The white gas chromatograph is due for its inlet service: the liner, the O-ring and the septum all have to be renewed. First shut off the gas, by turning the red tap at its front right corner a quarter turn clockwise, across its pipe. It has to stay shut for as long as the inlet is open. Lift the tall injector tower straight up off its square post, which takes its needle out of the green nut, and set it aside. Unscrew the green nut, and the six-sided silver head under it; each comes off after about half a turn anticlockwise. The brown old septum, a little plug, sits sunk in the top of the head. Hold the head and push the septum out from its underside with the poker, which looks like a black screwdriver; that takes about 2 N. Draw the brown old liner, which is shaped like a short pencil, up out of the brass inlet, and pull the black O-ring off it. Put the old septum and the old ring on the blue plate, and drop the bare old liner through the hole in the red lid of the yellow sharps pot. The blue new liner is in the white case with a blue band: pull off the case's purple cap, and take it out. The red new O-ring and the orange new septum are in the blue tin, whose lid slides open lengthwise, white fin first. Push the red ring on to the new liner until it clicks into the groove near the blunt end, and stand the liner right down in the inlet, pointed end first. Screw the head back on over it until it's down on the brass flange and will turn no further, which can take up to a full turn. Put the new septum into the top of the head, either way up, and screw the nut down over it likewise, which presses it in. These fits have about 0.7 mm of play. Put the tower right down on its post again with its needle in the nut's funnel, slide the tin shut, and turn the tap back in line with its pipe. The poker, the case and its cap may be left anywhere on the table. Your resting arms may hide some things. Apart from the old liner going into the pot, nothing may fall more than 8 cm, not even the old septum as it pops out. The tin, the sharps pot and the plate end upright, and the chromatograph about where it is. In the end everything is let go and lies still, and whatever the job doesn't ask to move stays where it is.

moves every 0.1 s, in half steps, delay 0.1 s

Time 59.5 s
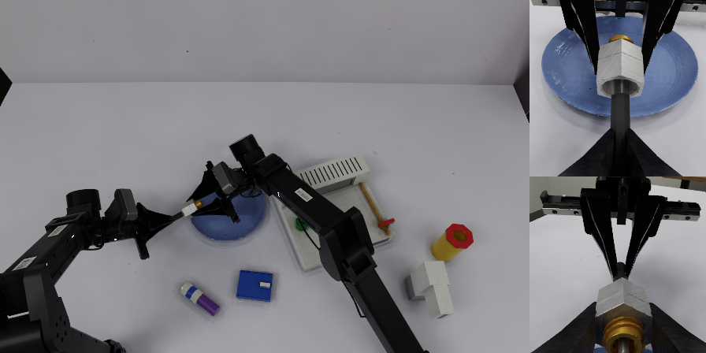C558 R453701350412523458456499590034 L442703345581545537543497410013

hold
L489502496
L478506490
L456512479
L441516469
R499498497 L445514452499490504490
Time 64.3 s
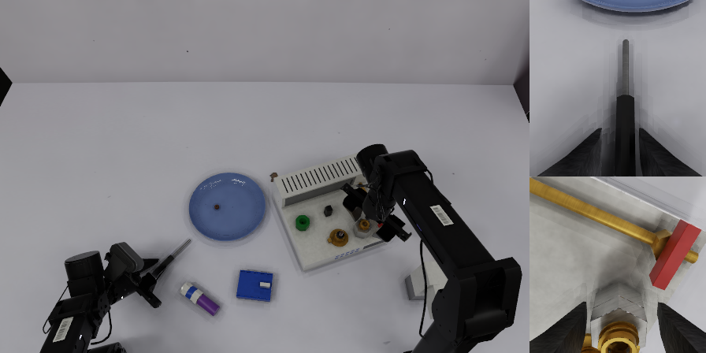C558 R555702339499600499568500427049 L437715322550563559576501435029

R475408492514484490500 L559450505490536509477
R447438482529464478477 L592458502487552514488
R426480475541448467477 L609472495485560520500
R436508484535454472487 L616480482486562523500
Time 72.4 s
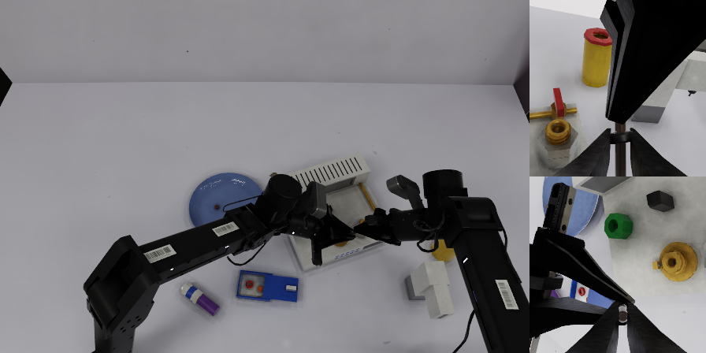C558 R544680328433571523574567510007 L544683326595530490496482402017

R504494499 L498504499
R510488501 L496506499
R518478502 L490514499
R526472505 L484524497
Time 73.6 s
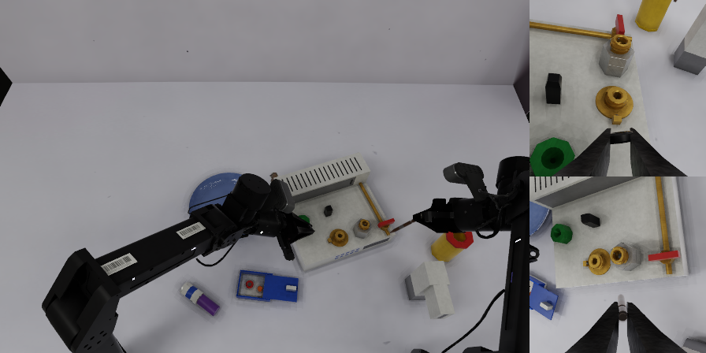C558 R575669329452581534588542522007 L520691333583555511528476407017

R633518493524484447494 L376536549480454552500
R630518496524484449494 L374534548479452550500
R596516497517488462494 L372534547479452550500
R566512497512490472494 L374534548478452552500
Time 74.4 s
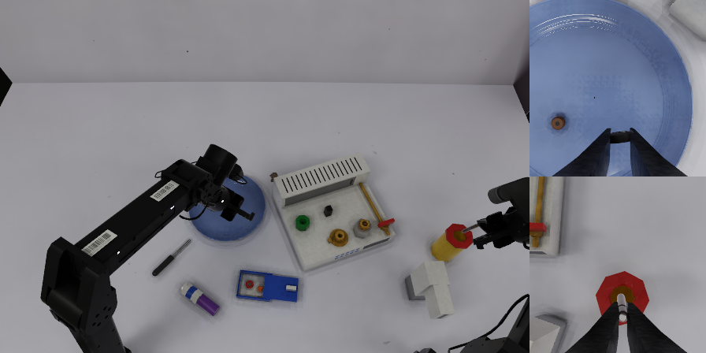C558 R605672328481586548594501535007 L476703353521595525584496447017

R503506497 L473504506494490511500
R503506497 L489500501497496503500
R501504496 L496500499
hold
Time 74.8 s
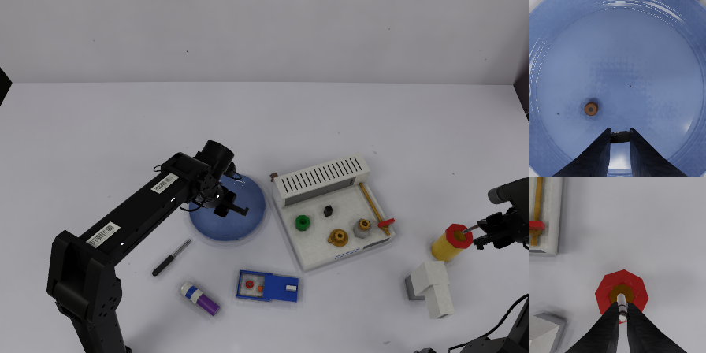C558 R605673328482586547594500535007 L471705354513596523588500452017

hold
hold
R502510501 L504510495
R502518501 L510520491
R502530505 L513536487
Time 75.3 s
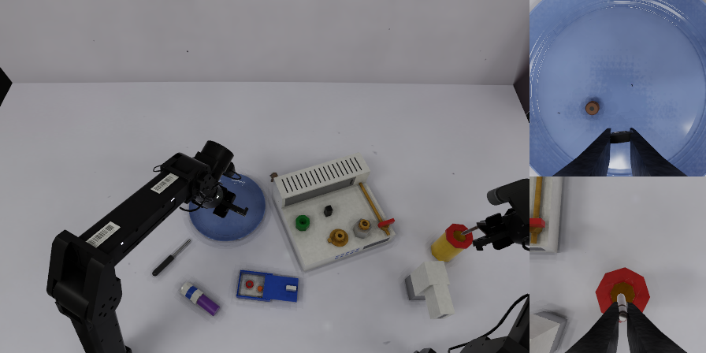C558 R605674328482587546594501535007 L471706354513597523588500453017

R501538509 L517546487
R501544511 L512540496
R502544511 L508530503
R502534511 L503514503
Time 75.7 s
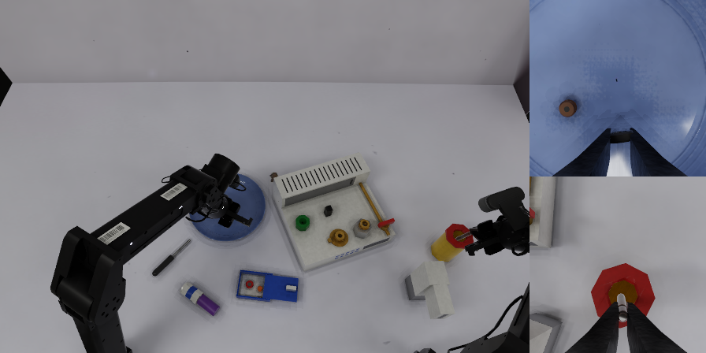C558 R605683328481587546594502535007 L473713352513597522588499452017

R501522511 L501506503
R501508509
R501500504
hold
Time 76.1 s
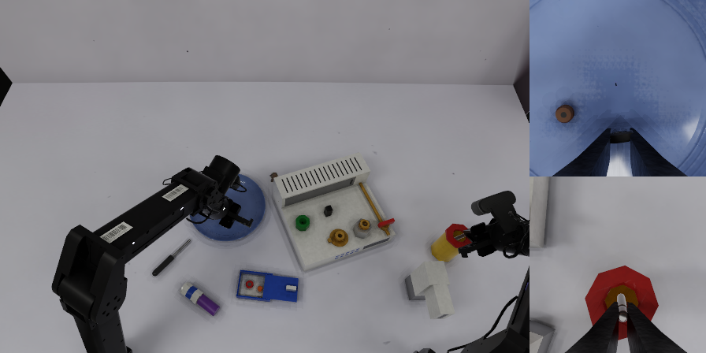C558 R605687329482587546594501535007 L473715352513597523588499453017

hold
hold
R501498503503500499522 L500500500499500502517
R501498503501500498522 L500500500500500500517
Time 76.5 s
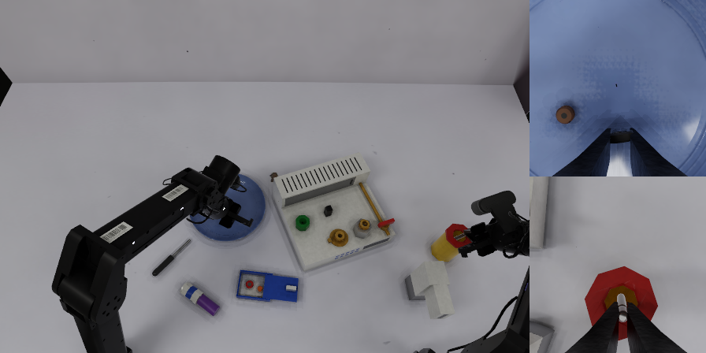C558 R605687330482587546594501535009 L473715352513596523588500453019

R499498502500500500516 L498500499500500500512
hold
hold
hold
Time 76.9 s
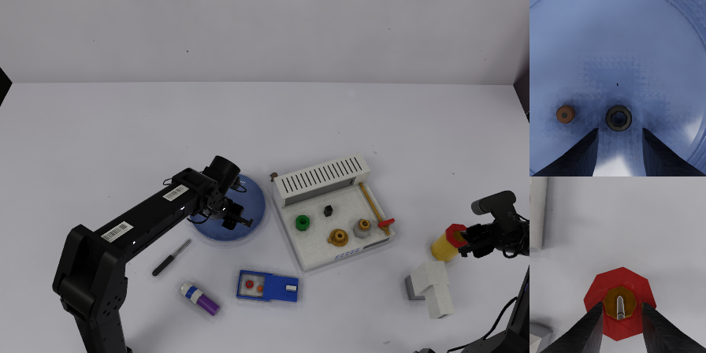C558 R605687330482587547594500535027 L473715352512597523588500453033

hold
R501494498 L501488498
R499486496 L501476498
R453490490496486494495 L480440478505496498516
R405498487492474491495 L457414458510492497516
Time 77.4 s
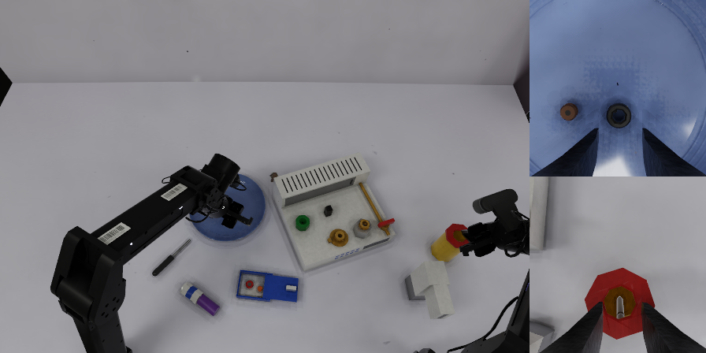C558 R604685330483587546593499536027 L473711351513596524588500453037

R378510480489468488500 L437406438515490494509
R379520478487470487500 L424416432516488495500
R379522476486470485500 L421420427516486495500
R381522476488470485500 L423418427517486493500
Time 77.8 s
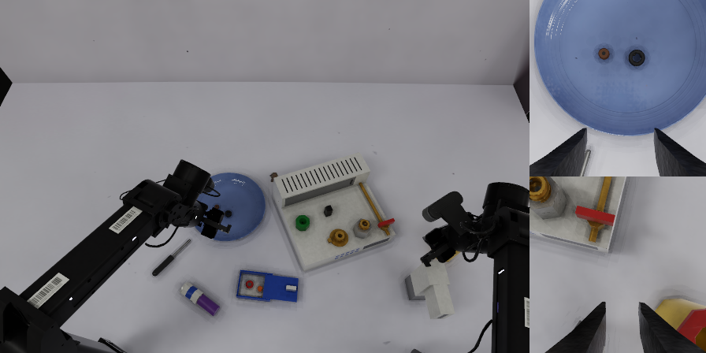C558 R581687326480591536582496556023 L461693340516592535591500458049

R381524476488470485500 L423418427516486495500
R381524476488472485500 L421418427516486495500
R383524477491472484500 L423422427515486494500
R385526478491472484500 L427426429515488494500
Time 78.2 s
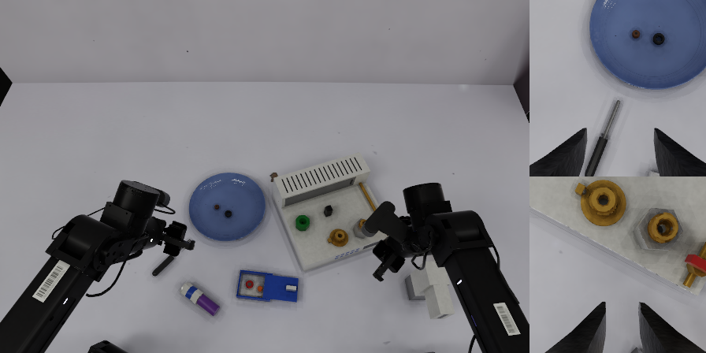C558 R556691321481595524566494575023 L447676326517586549594500467049

R382526479491472484500 L448444447510492497500
R380524480493472485500 L468464464507496498500
R381526478492472487500 L485486482
R381528478492472487500 L494494492
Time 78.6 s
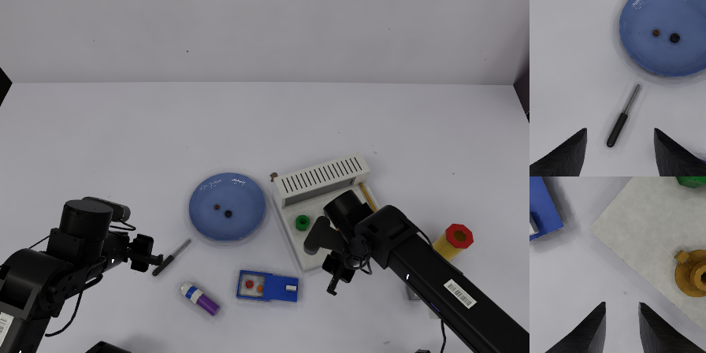C558 R532696316487598513546495588023 L437666318515582556596500473049

R381528476492470487500 L501498496
R384528475493470485500 L501496498
R391530471491470484500
R398530471491472484500
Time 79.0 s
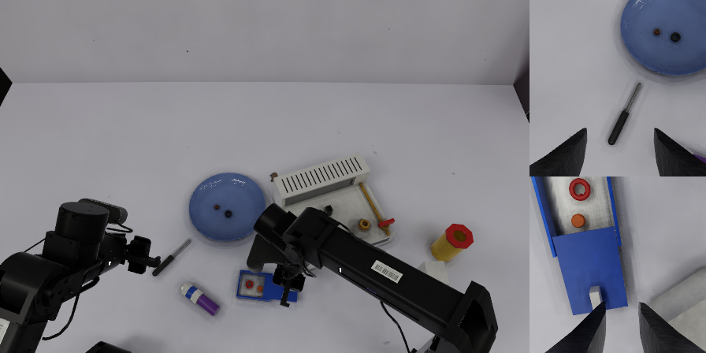C558 R508701312493600505526497596023 L437666317515582556596500473049

R429524478494480487500
R456516485494486492500
R485508495498494495500
R496506499
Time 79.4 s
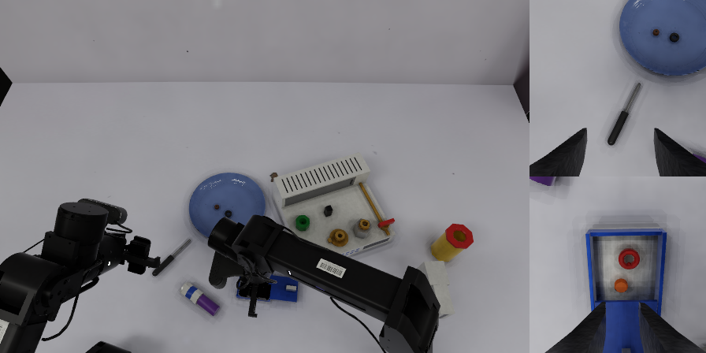C558 R494705308498600500514500599023 L437665317515581556596500473049

R503504499
R503504499
R502504501
R504504501
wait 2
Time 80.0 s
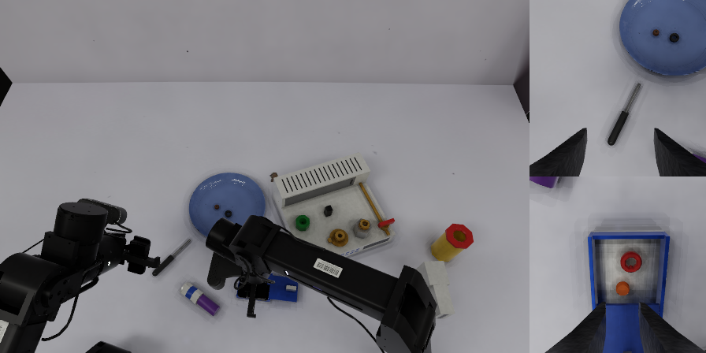C558 R493705307499600500513500599023 L437665317516581556596500473049

hold
R504510501
R506520502501498498500
R503528503
R500532506
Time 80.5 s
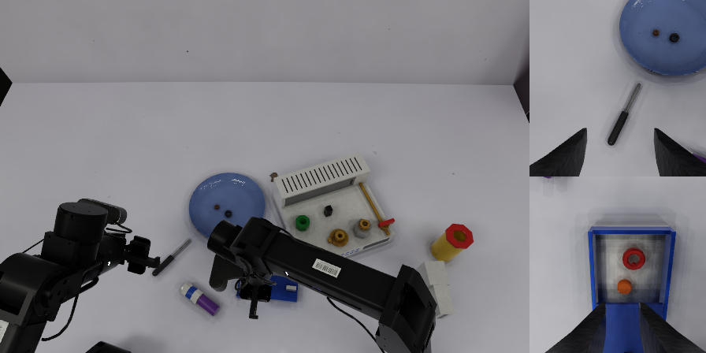C558 R495708307501600499512501599023 L437665317515581556596500473049

R498534506
R496532505
R497526503
R497524503
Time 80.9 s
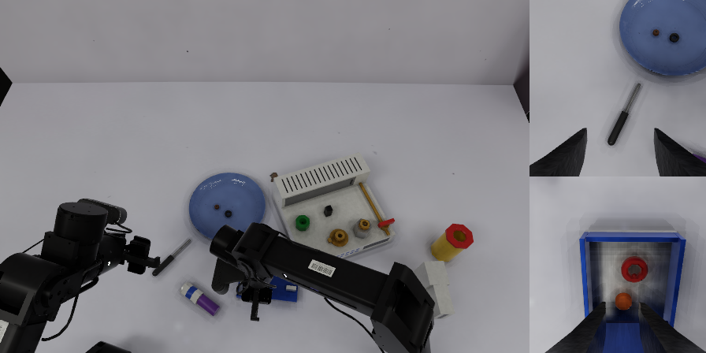C558 R495714307501600499512501599023 L437665317515581556596500473049

R497514503501500503484
R497506503501500503484
R497502503501500503493
hold
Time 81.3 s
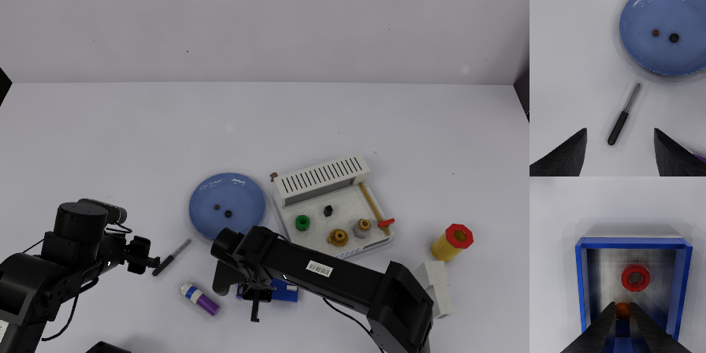C558 R495716307501600499512500599011 L437665317515581556596500473049

hold
hold
R497496501
R497492501
R499492502
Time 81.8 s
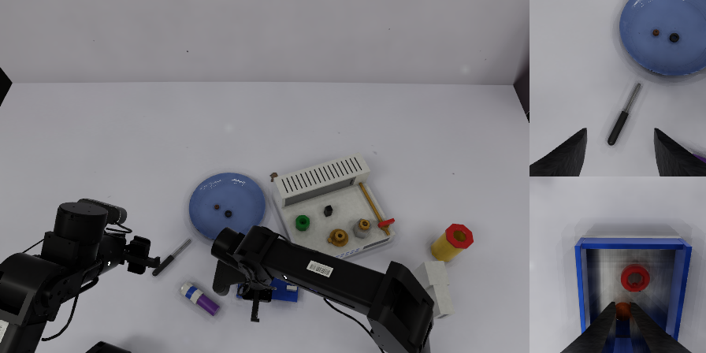C558 R495716308500600500512500599011 L437665317515581556596500473049

R499494502
R499494502
R498494499
R498494499
R500494500
R500494500
R500496500
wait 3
R501488498
R501476498
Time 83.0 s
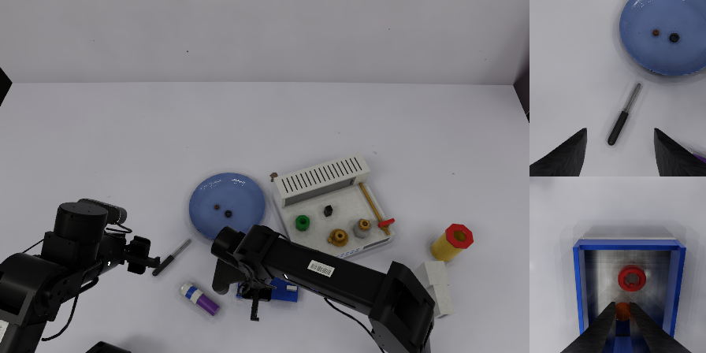C558 R494715308499600500512500599011 L437665317515581556596500473049

R522456510498504499500
R544444519499508497500
R580444538499516497500
R602450549499520497500
